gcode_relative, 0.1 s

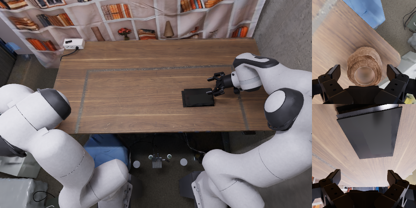R 538 -298 127, 15 73 -67, -98 20 0, 85. L 377 651 68, 2 -1 -100, -65 76 -2, 83. Camera -24 15 1090, 43 0 -90, -2 -100 -2

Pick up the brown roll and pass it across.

T1 G91 G1 X0.0 Y0.0 Z0.0 A0.0 B0.0 C0.0 S85.0
T2 G91 G1 X0.2 Y-0.4 Z0.0 A-0.2 B0.1 C0.0 S41.2
